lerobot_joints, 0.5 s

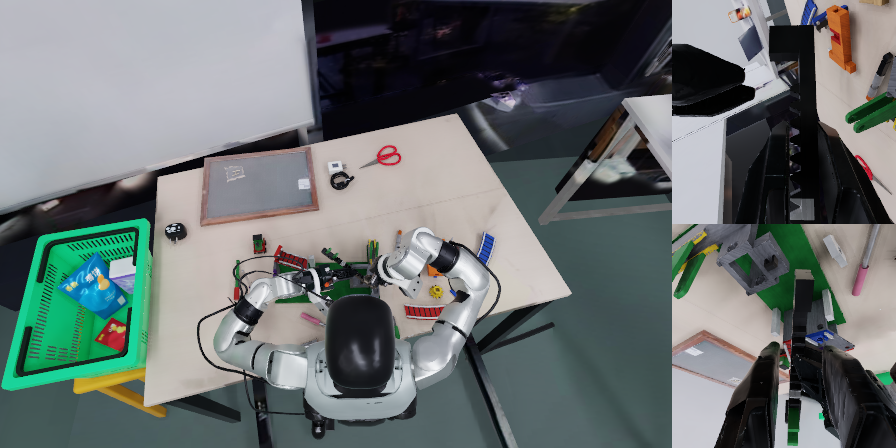R joints -89 -50 46 -9 3 -83 86, 221 -33 219, 22 38 -90, -88 48 -1, 26. L joints -27 59 -16 -27 30 -39 -32, 240 11 193, 30 -90 -31, 21 38 -90, 15. Camera -153 31 1095, 51 2 -86, -1 -100 -2
{"right_j1.pos": -88.8, "right_j2.pos": -50.2, "right_j3.pos": 45.5, "right_j4.pos": -9.1, "right_j5.pos": 3.0, "right_j6.pos": -83.4, "right_j7.pos": 85.8, "right_grip.pos": 32, "left_j1.pos": -27.2, "left_j2.pos": 59.0, "left_j3.pos": -15.9, "left_j4.pos": -27.2, "left_j5.pos": 29.9, "left_j6.pos": -39.5, "left_j7.pos": -31.5, "left_grip.pos": 18}

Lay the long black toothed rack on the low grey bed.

{"right_j1.pos": -89.5, "right_j2.pos": -50.1, "right_j3.pos": 46.0, "right_j4.pos": -8.9, "right_j5.pos": 1.9, "right_j6.pos": -83.1, "right_j7.pos": 84.5, "right_grip.pos": 31, "left_j1.pos": -28.2, "left_j2.pos": 59.0, "left_j3.pos": -15.5, "left_j4.pos": -26.8, "left_j5.pos": 29.3, "left_j6.pos": -40.0, "left_j7.pos": -31.2, "left_grip.pos": 0}
